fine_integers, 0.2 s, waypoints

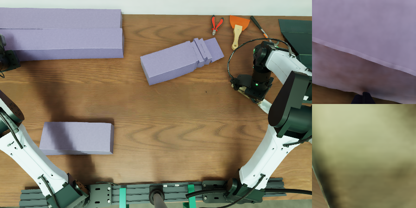R 343 -410 15, -27 -32 -91, 78 -62 -2, 32. L 512 569 25, 54 15 -83, 29 -96 1, 0. Camera 64 30 785, 32 -4 -95, -3 -100 4
34328,-41006,1488,26180,12679,-5902,3184,51179,56912,2487,-29023,-4273,-8849,0

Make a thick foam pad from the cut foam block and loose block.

34327,-41006,1487,26180,12679,-5903,0,51186,56913,2500,-29029,-4255,-8834,0
